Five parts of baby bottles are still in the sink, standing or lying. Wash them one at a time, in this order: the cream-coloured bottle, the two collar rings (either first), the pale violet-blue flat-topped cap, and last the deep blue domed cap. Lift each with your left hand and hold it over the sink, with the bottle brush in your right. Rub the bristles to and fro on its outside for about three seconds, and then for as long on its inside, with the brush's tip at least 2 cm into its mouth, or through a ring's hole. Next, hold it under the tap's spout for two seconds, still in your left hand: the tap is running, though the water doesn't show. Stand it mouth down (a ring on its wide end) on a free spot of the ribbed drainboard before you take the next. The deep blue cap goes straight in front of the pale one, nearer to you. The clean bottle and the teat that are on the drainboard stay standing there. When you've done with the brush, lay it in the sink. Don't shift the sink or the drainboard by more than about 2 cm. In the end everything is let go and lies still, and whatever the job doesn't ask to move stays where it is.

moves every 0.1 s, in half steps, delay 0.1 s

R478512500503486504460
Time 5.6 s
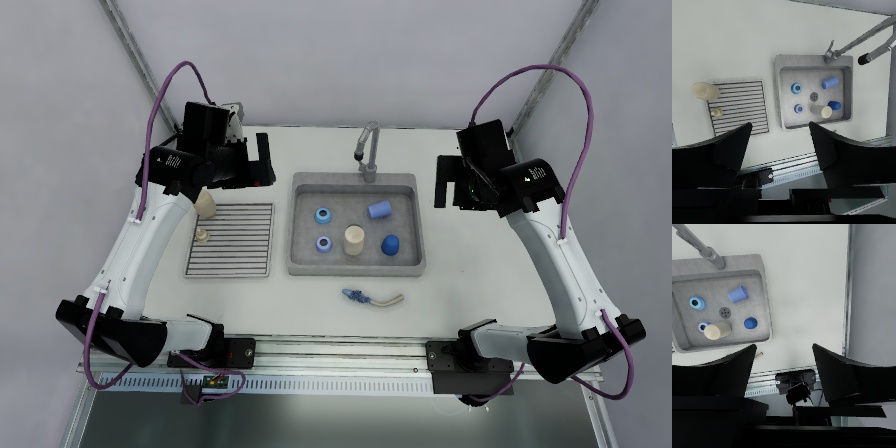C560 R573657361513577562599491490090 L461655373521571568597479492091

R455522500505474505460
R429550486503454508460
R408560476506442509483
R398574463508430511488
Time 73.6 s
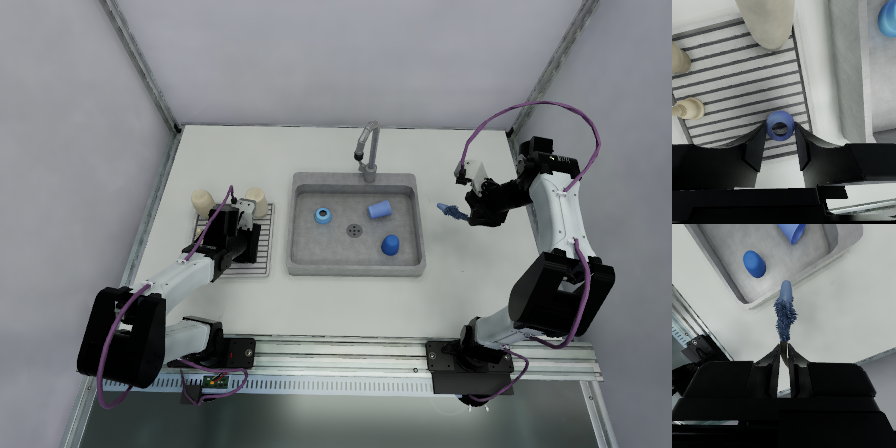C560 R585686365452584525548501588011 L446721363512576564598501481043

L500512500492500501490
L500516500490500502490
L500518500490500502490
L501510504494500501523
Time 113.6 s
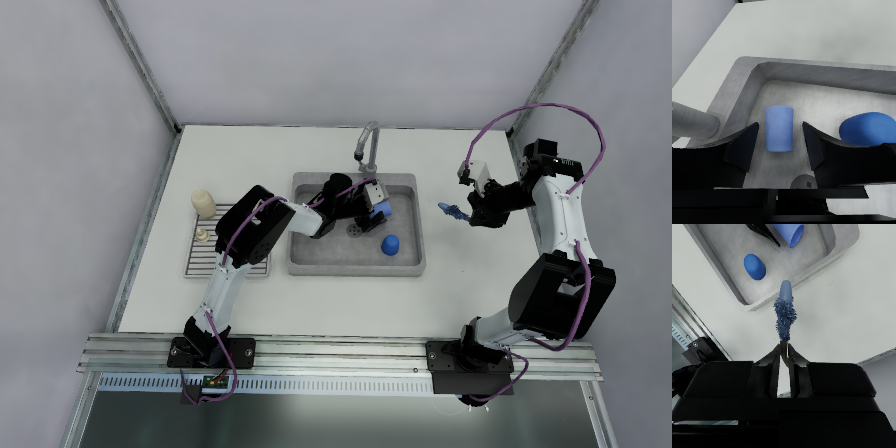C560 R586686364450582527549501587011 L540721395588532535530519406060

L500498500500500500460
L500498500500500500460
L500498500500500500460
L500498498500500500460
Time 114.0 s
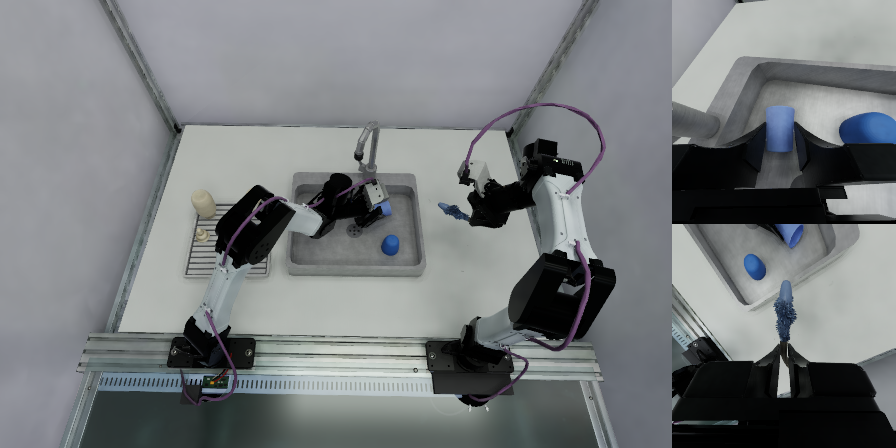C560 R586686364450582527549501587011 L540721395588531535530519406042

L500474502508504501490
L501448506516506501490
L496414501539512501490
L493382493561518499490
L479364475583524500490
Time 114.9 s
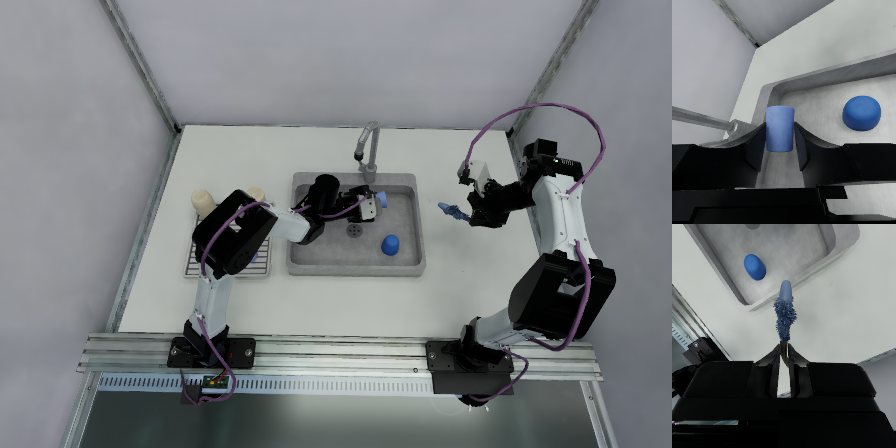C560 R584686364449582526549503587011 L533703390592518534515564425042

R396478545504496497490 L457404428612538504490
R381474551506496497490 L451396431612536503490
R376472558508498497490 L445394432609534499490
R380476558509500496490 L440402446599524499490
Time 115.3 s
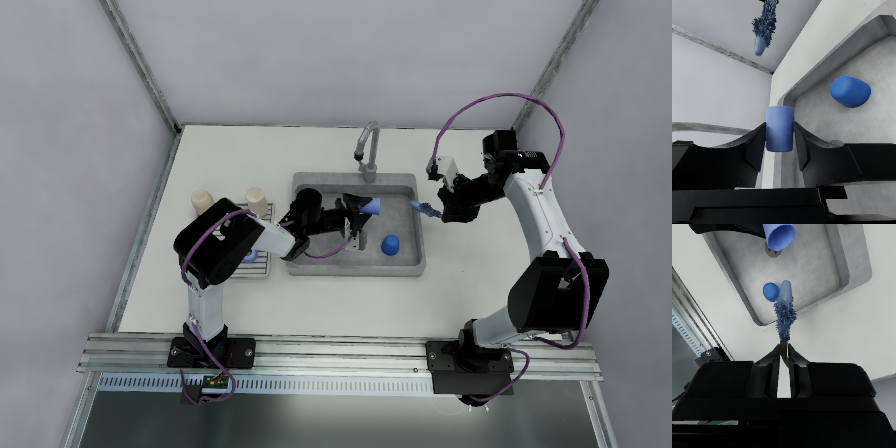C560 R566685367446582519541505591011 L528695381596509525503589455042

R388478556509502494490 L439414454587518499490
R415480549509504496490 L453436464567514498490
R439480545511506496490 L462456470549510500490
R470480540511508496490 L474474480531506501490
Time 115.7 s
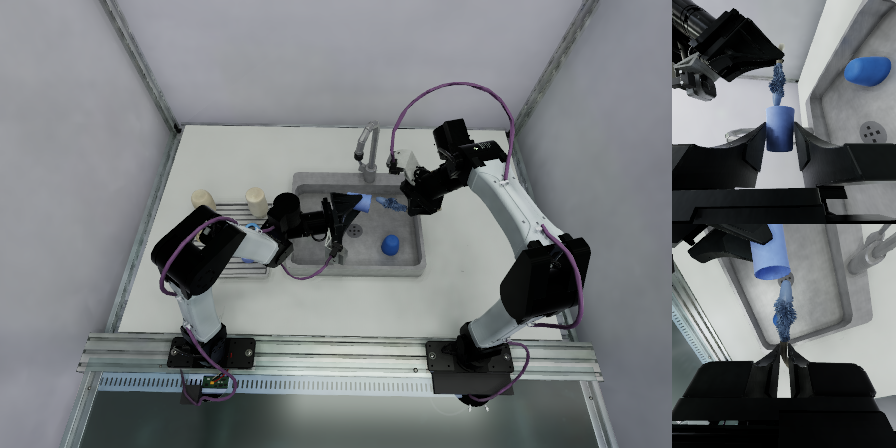C560 R546685370446583514535506594011 L521682376598499518502600494042

R492480534511510496490 L481488483518504501490
R502480532513508496490 L486490488510502500490
R503482528513506496490 L488492488506502501490
R503482528514504498490 L488496490
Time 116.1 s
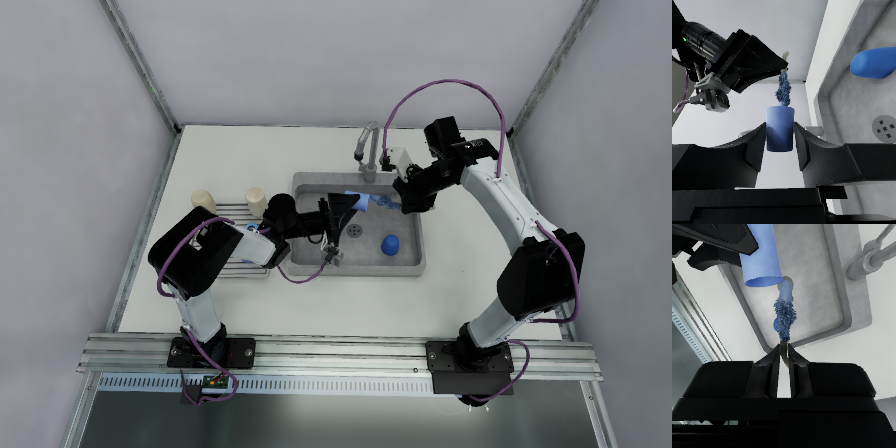C560 R545685371447583515537507593011 L520681375599498517502600500042

R501482526514504498490 L488496490
R500482524512504498490 L488498492
R501486518510502498490 L491502497
R500492510 L496506501
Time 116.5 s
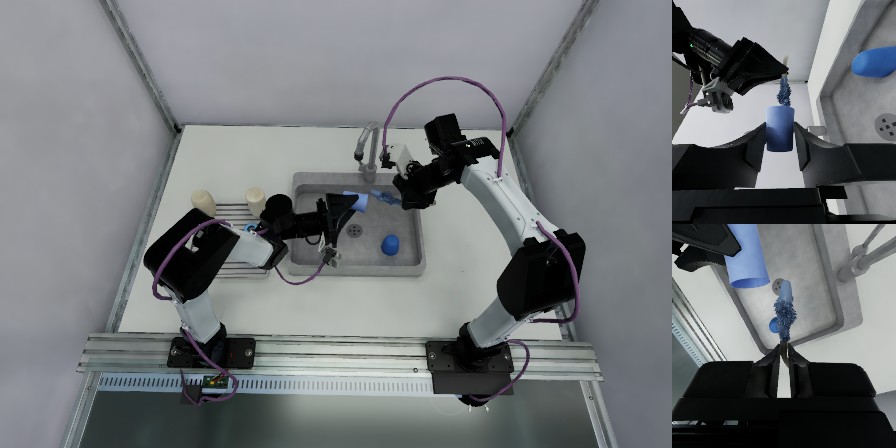C560 R545682375448583521539502592011 L518680373599497516502600503042

L500508500
L500508500
L500508500
L500506500
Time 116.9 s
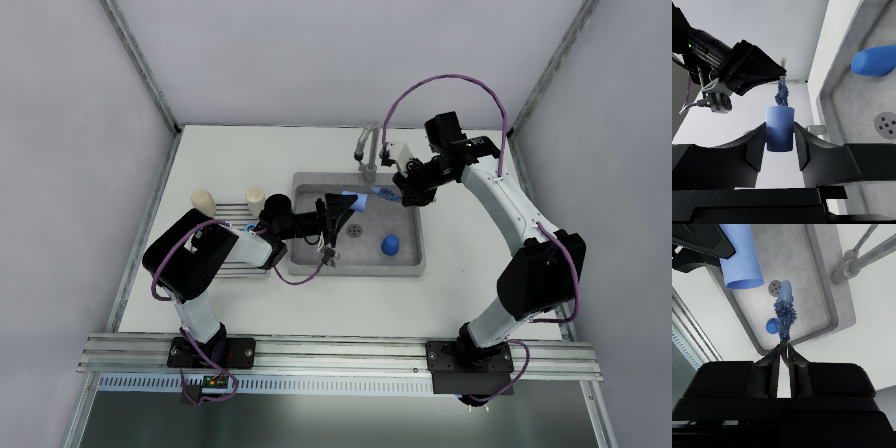C560 R545682375448583522539500592011 L518680373599498516502600502042

hold
hold
hold
hold
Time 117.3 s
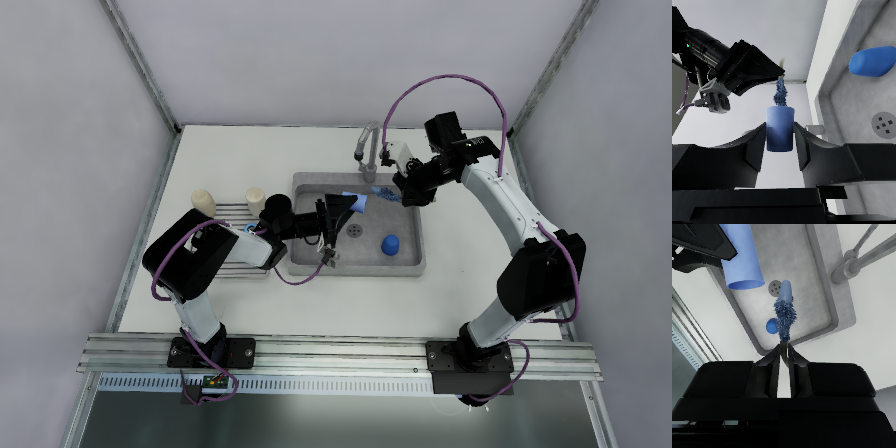C560 R545682375448583522539500592011 L518681373599499516501600502042

hold
R468498502500490500490
R434496506500482502490
R422494508502478502490
R430500508500482500490
R443502512500486500490
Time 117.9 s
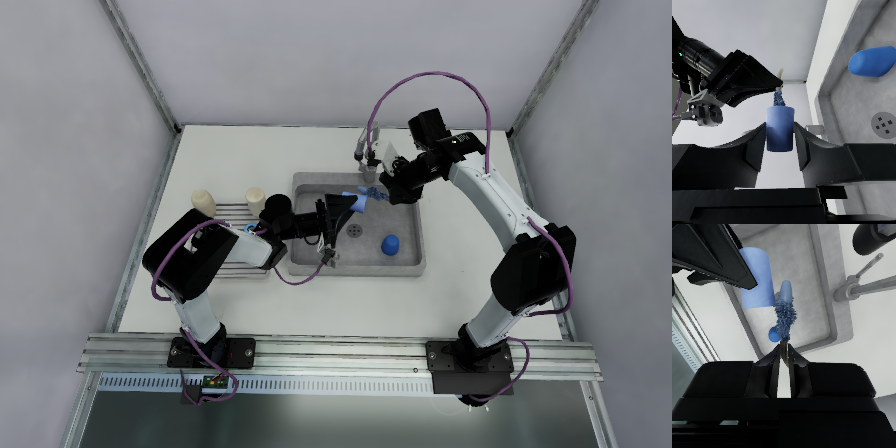C560 R536681376446582519531498595011 L518681373599499516501600501042

R439502513498486502490 L500496502
R462504505496490501490 L501496504
R491506495494498501490 L501496504
R534506484494506501490 L501496504
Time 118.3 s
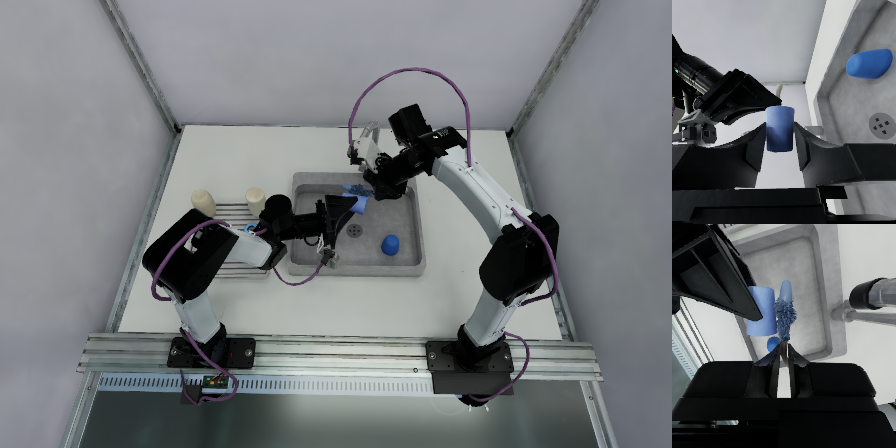C560 R528681379445582517524497597011 L518681373599499515501600501042

R558504471492512499490 L501496504
R554506472492512499490 L501496504
R540500475494508501490 L501496504
R494498489496498503490 L501496504
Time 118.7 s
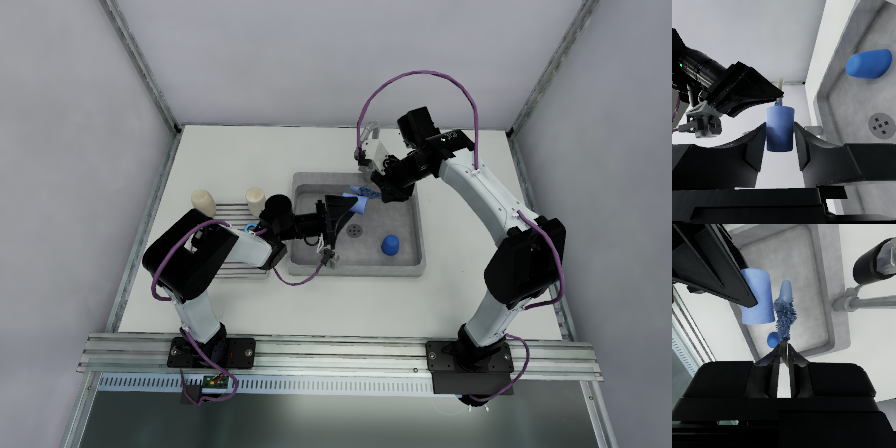C560 R533682378446582518528498596011 L518681373599499515501600501042

R465502498496490503490 L502496502
R456502502496488503490 L502496500
R454502506496488503490 L502496500
R493506493494498501490 L502496500
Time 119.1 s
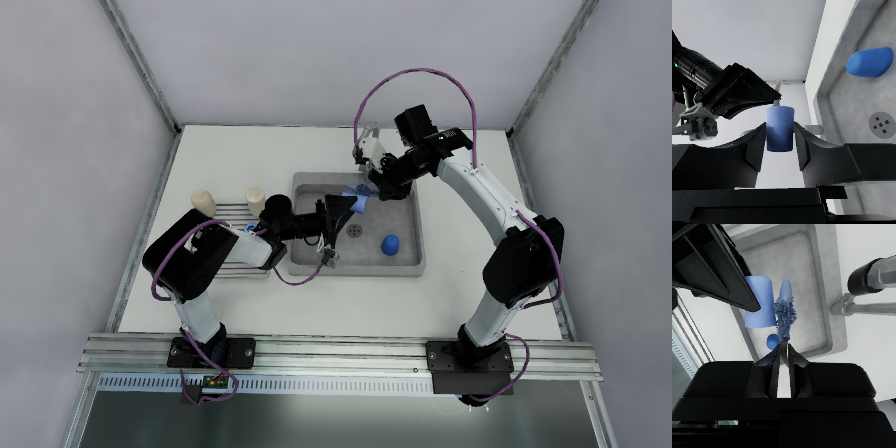C560 R529681379445582517525496597011 L518681373599499516501600501042

R531506482492506501490 L502496500
R550506473492510499490 L502496500
R561506465492512499490
R532500474494506501490
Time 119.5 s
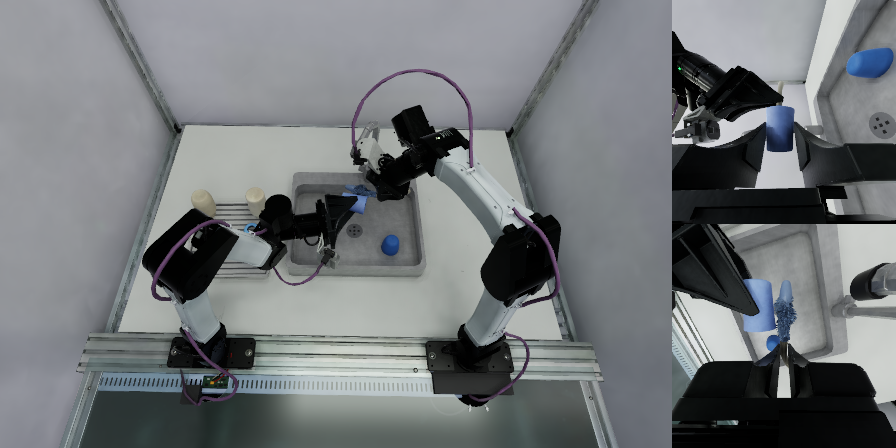C560 R531682378446582518527497596011 L518681373599499516501600501042

R500498486496498501490
R467500498496490503490
R448500505496488503490
R462504503496490501490
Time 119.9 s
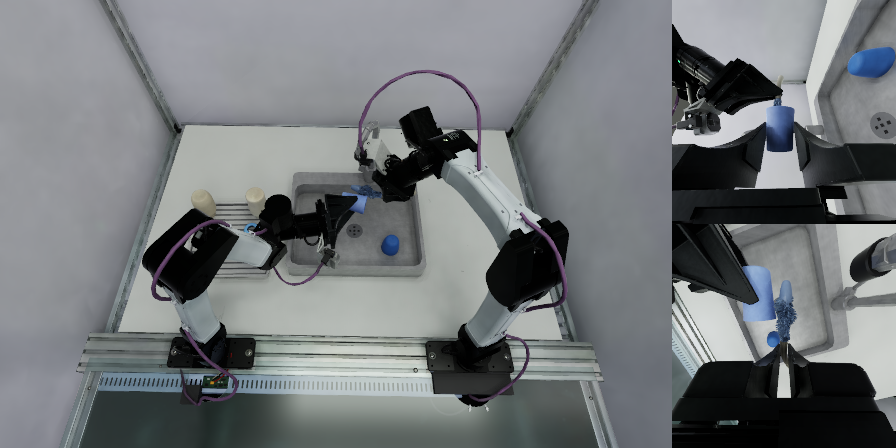C560 R531681378445582519527496596011 L518681373599499516501600501042

R489506494494496501490
R533508480492506499490
R558506470490512500490
R555508468490510500490
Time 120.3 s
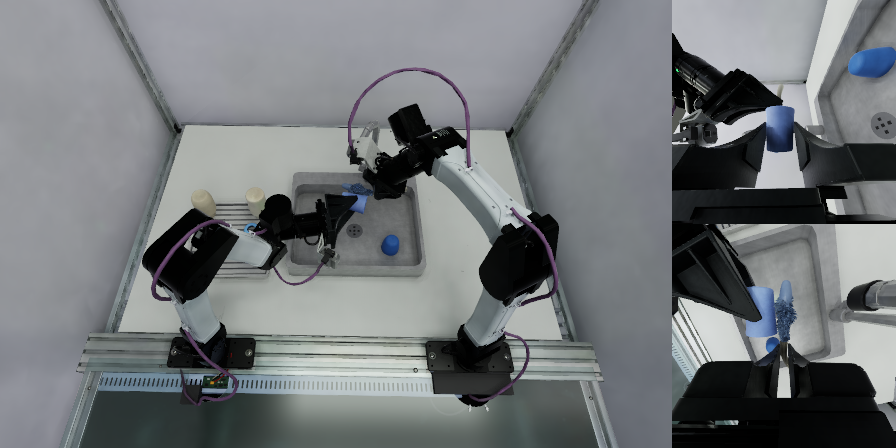C560 R529681379445582518525496597011 L518681373599499516501600501042

R541502470492508501490
R495498485494498501490
R463502496494490503490
R455504500494488503490
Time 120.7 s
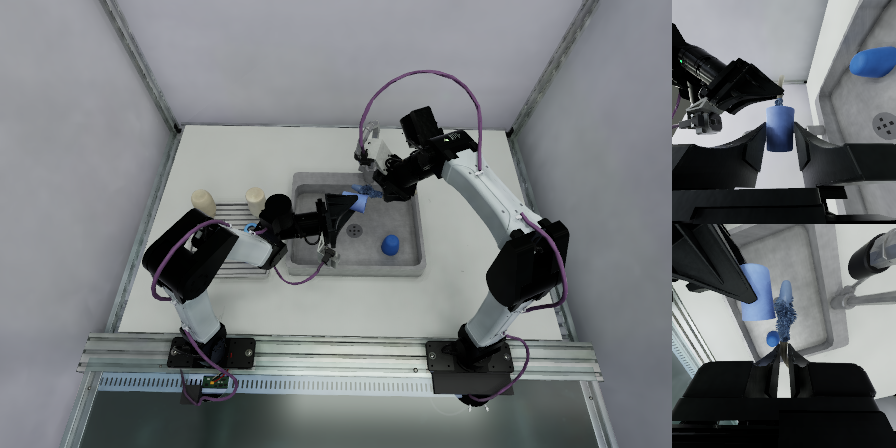C560 R534681378446582519529496596011 L518680373599498516502600502042

R454504502494488503490
R494508487492498501490
R529506479492506501490
R550504471492510501490
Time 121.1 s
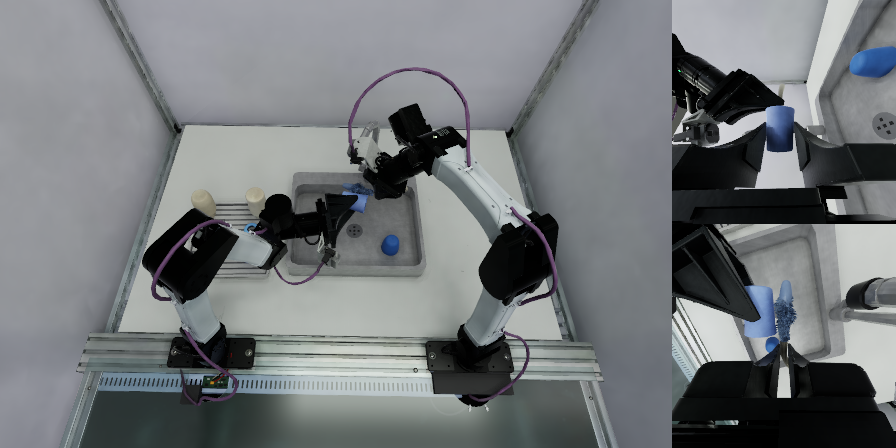C560 R529681379445582518525496597011 L518680373599498516502600502042

R560504461490512500490
R574502459490516502490
R580500457490518502490
R581504451492518501490
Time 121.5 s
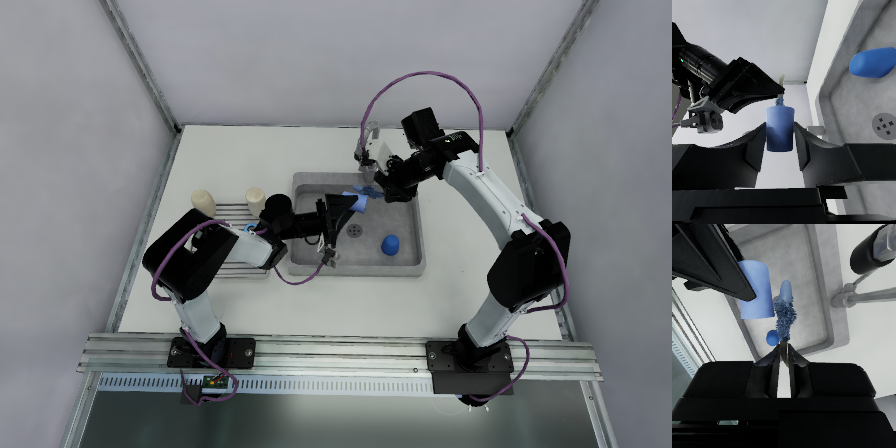C560 R538682376447582520532497595011 L519680373599498516501600502042

R576502448492518501490
R547504435494508503490
R524504429494502503490
R501506435494494503490
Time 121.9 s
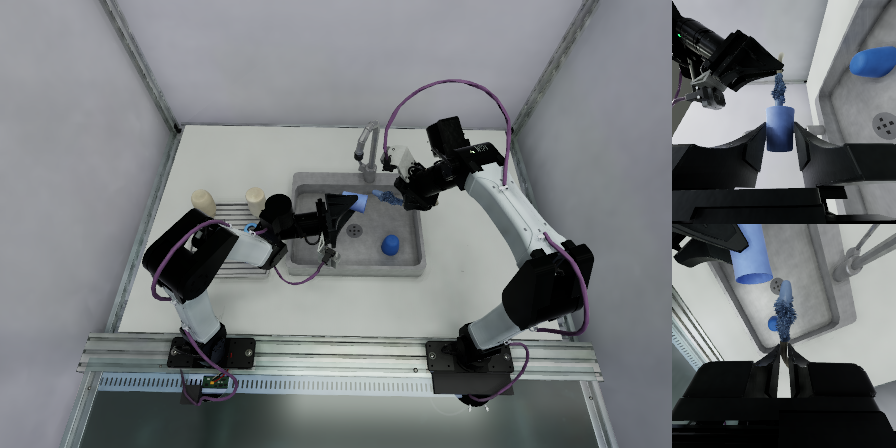C560 R547681370449583524539497592011 L518680373599498516501600502042

R486506446494490503490
R476506468492490503490
R472510479492488501490
R481510485492492501490
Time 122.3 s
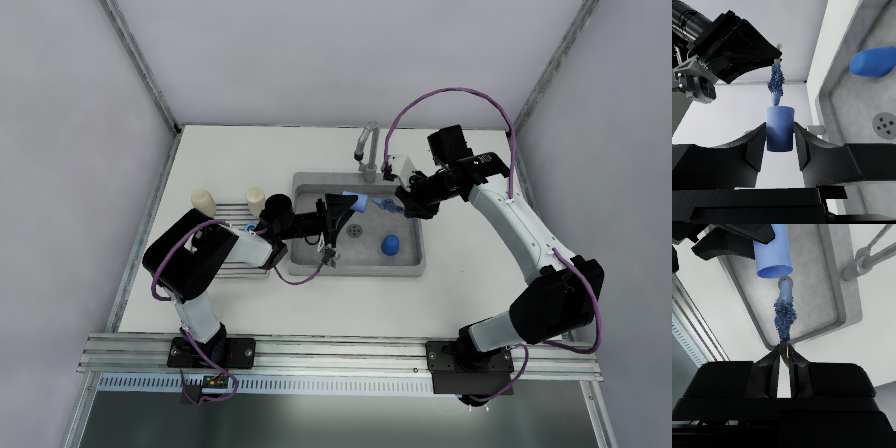C560 R545681366448582523536496593011 L518680373599498516501600502042

R488510490492496501490
R495508493492498501490
R497506492492498501490
R497504492494498503490
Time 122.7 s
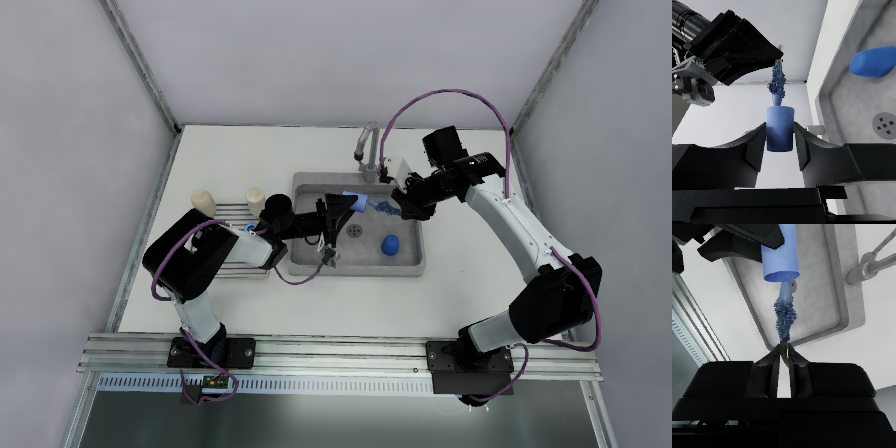C560 R544681365448583521534497594011 L518680373599498516501600502042

R497504492494498503490
R497502492494498503490
R497502494
R499502496
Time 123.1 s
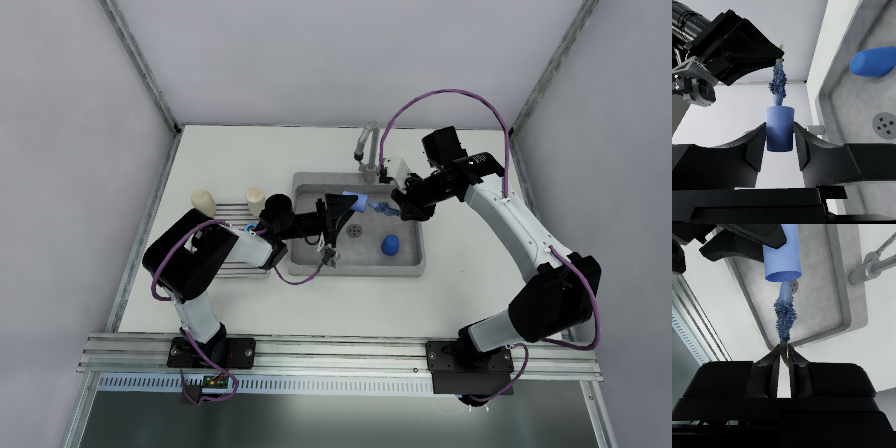C560 R543682364447583519533499594011 L518680373599498516501600502042

R500498498
hold
hold
hold
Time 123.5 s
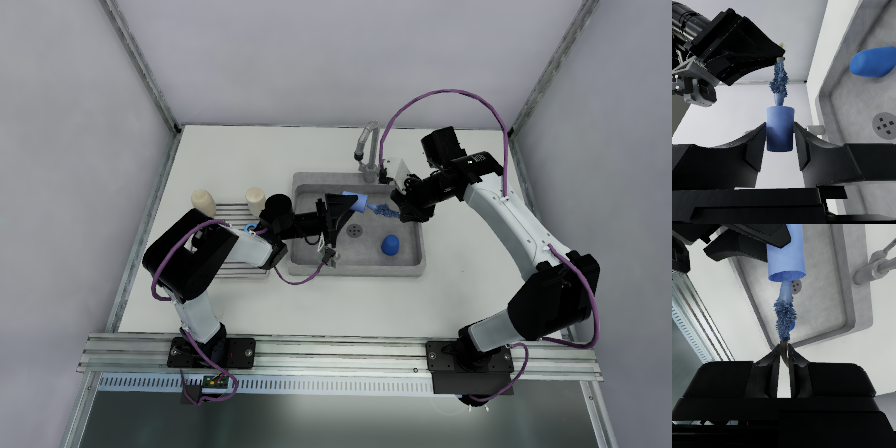C560 R543682364446583518533501594011 L518680373599498516501600502042

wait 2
R496502501
R492504501500498498490
R481504507500496498490
R472504515500492498490
R465504518500490498490
R463504521500492498490
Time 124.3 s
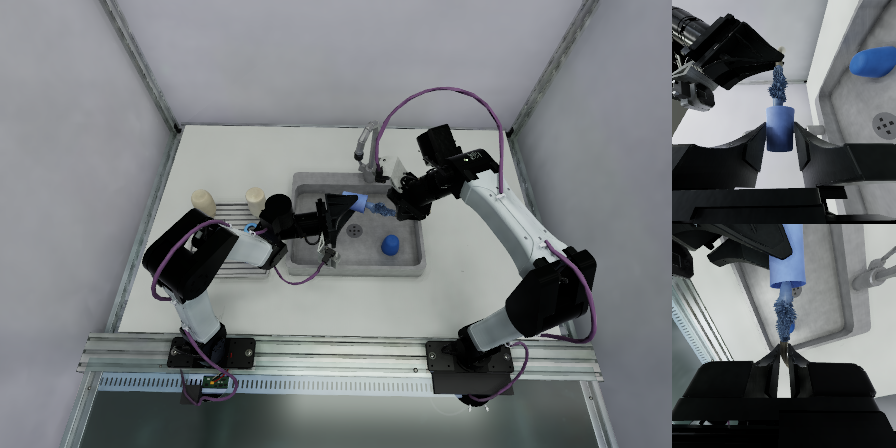C560 R540682365446582517530501595011 L518680373599498516501600502042

R461504507500490498490
R459502495500488500490
R457502497500488500490
R455502510502488500490
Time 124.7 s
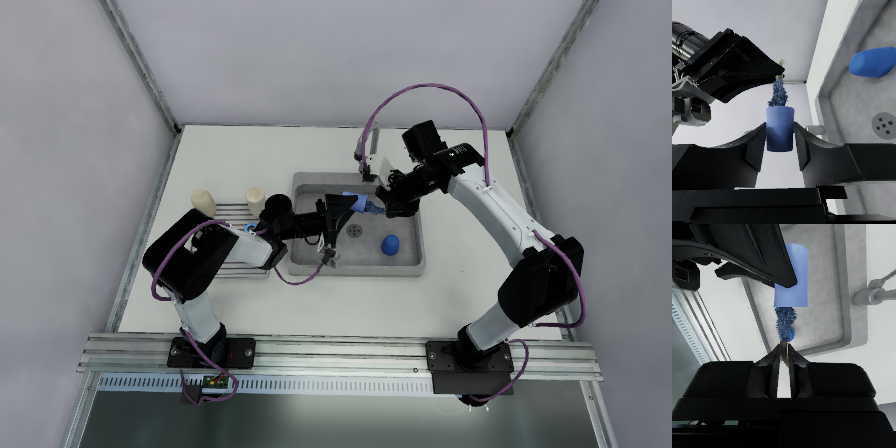C560 R534682366445583513525501597011 L519681373599499515501600501042

R468502506500492500490
R486502498
R518502485498502500490 L499500504
R534502476498506500490 L499500504
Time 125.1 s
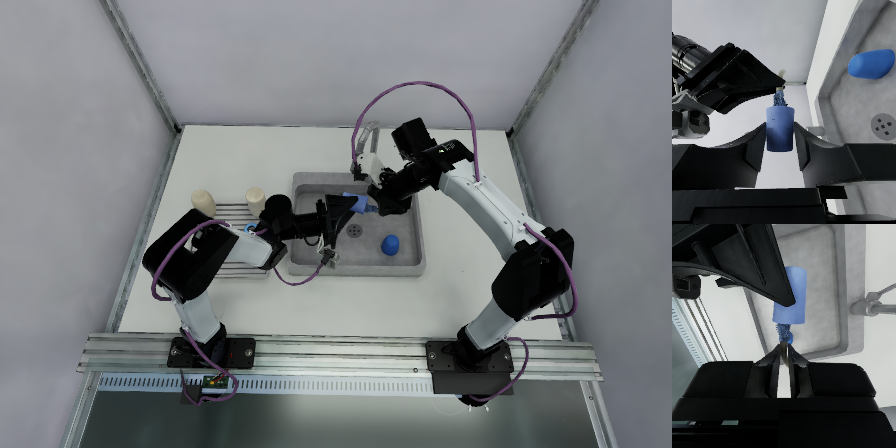C560 R531682368445583512522500598011 L519681373599498515501600502042

R532502474498506500490 L499500504
R526502475 L499500504
R498500490500498500490
R476504500498494500490
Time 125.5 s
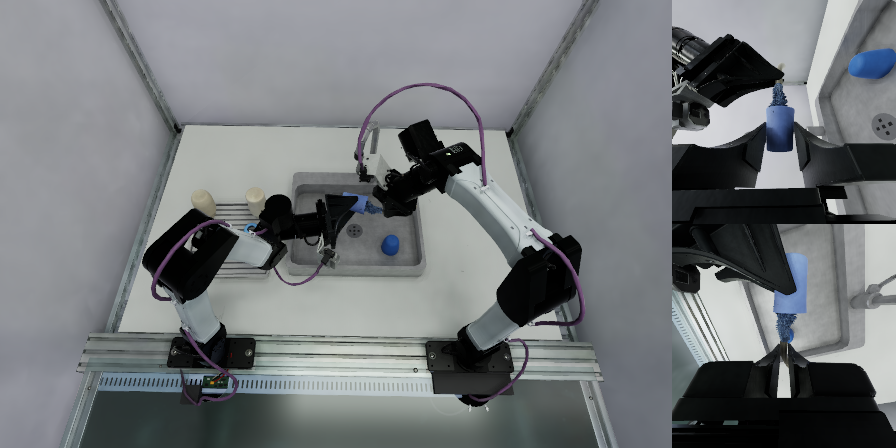C560 R533682367446583514524500597011 L519680373599498515502600502042

R470504503498492500490
R468504506498492500490
R491504494498498500490
R515504481498502500490
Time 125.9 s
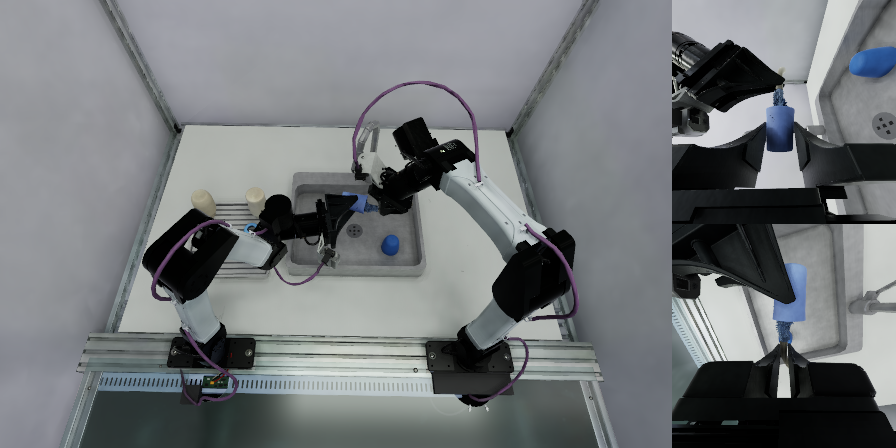C560 R531682368446583513522500598011 L518681373599498516501600502042

R528504475498506500490
R539504469498508500490
R522502474496504501490
R502502486496498501490
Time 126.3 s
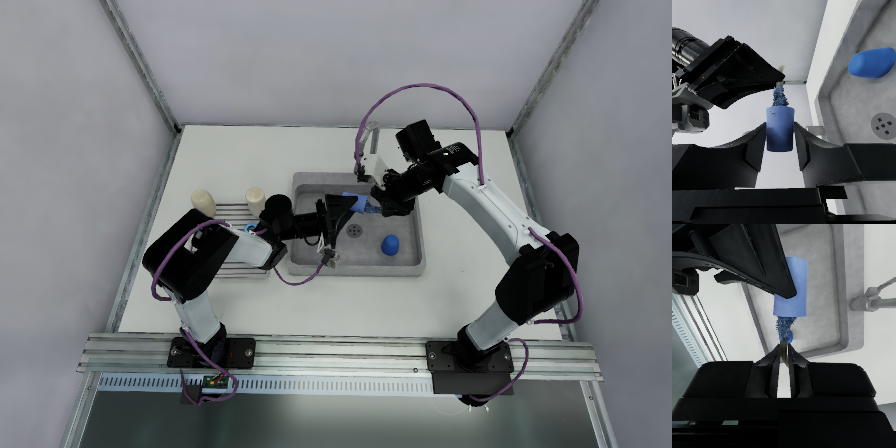C560 R534682367446583515524499597011 L518681373599498515501600502042

R477504498496494501490
R462504505496490501490
R470504503496492501490
R485502497
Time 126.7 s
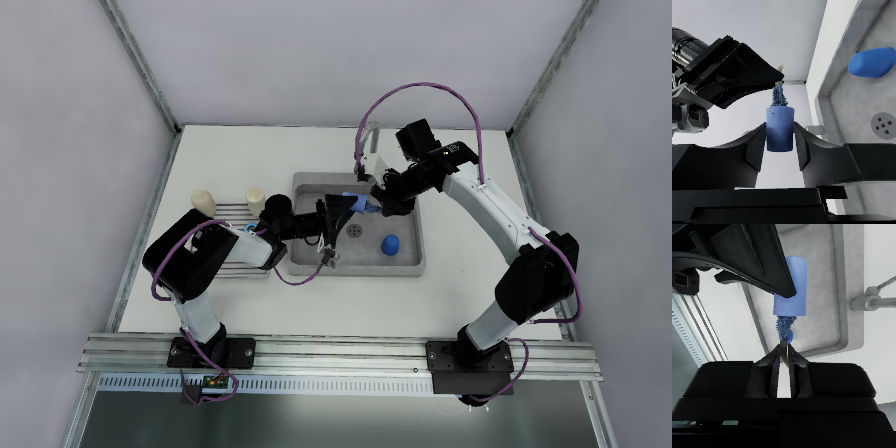C560 R532682368446583513523499597011 L518681373599499516501600501042

R517502481498502502490
R536502471498506502490
R534502472496506503490
R526500473
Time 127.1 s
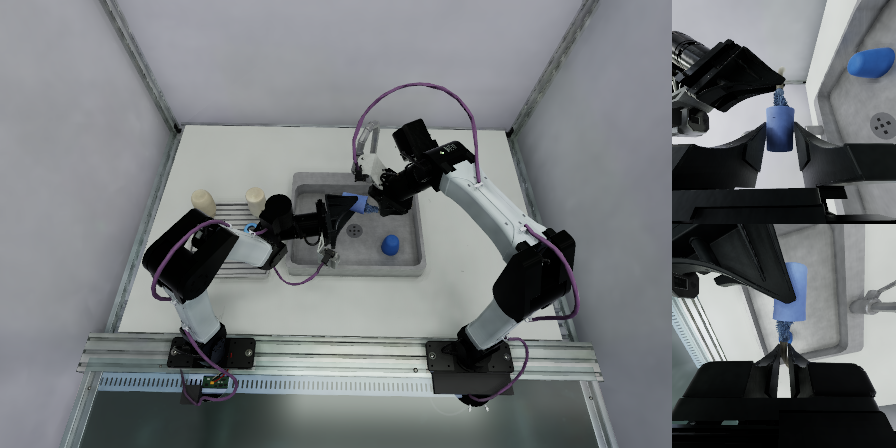C560 R532683368446583513523500597011 L518681373599499516501600501042

R494500489498498500490
R471504497496492501490
R468504502498492500490
R466502504498492500490
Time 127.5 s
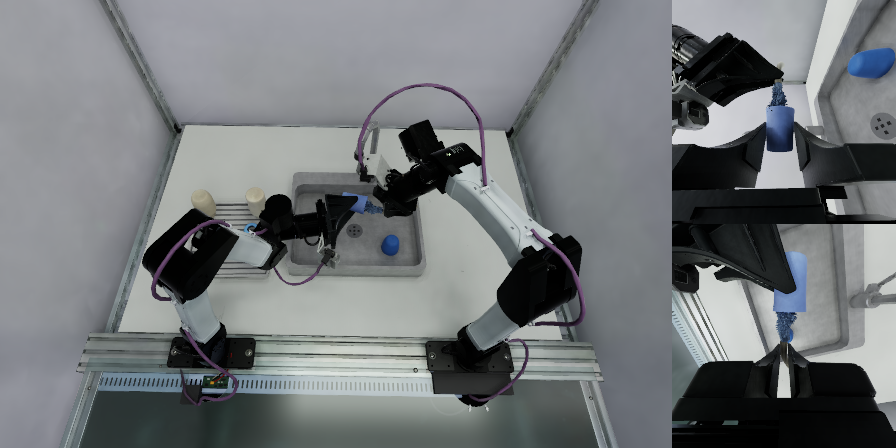C560 R533682367446583514524499597011 L518681373599499516501600501042

R491502494498496500490
R513500483498502502490
R528502477498504502490
R537502469496506503490
